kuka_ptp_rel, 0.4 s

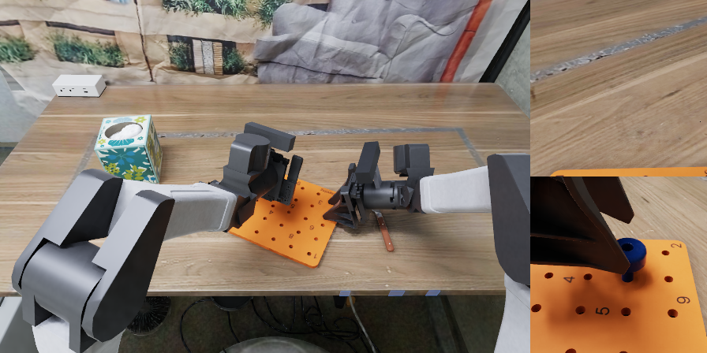R joints -2 118 65 4 -57 -42, 445 -134 18, 38 83 -40, 91 -42 -1, 42. L joints -28 119 73 21 2 1, 496 -20 60, 78 -46 -42, -51 -86 0, 66. Camera -14 25 611, 69 -2 -72, -4 -100 -1

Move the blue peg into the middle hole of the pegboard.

R: PTP_REL {A1 -0.06, A2 0.17, A3 -1.07, A4 1.20, A5 0.03, A6 -0.12}
R: GRIP(42.2)
L: PTP_REL {A1 -0.20, A2 2.11, A3 2.31, A4 -0.13, A5 -0.28, A6 -0.15}
L: GRIP(67.8)
